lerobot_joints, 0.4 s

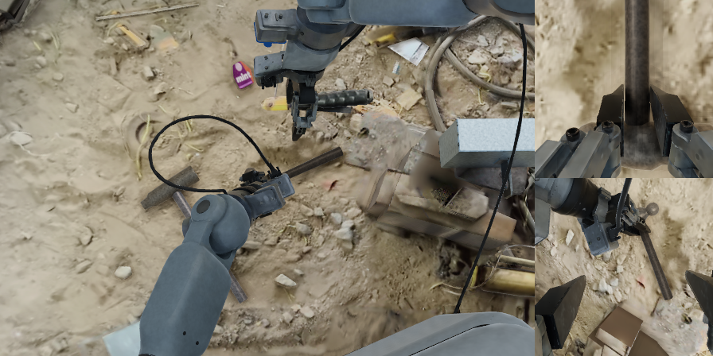R joints 44 72 -123 77 89 -23 -45, 451 -110 269, -25 25 -93, 91 -27 -32, 79. L joints 48 -75 20 -71 31 20 36, 412 -60 20, 28 -44 -85, -96 -4 -29, 19. Camera 153 61 1332, 20 -8 -98, -39 -92 0
{"right_j1.pos": 43.6, "right_j2.pos": 72.5, "right_j3.pos": -122.7, "right_j4.pos": 77.0, "right_j5.pos": 88.5, "right_j6.pos": -23.5, "right_j7.pos": -45.5, "right_grip.pos": 78, "left_j1.pos": 48.4, "left_j2.pos": -75.0, "left_j3.pos": 19.8, "left_j4.pos": -70.6, "left_j5.pos": 30.6, "left_j6.pos": 19.8, "left_j7.pos": 35.7, "left_grip.pos": 19}

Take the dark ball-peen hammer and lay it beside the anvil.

{"right_j1.pos": 43.6, "right_j2.pos": 72.5, "right_j3.pos": -122.7, "right_j4.pos": 77.0, "right_j5.pos": 88.5, "right_j6.pos": -23.5, "right_j7.pos": -45.5, "right_grip.pos": 79, "left_j1.pos": 48.4, "left_j2.pos": -75.1, "left_j3.pos": 20.1, "left_j4.pos": -70.7, "left_j5.pos": 30.6, "left_j6.pos": 19.8, "left_j7.pos": 35.8, "left_grip.pos": 0}
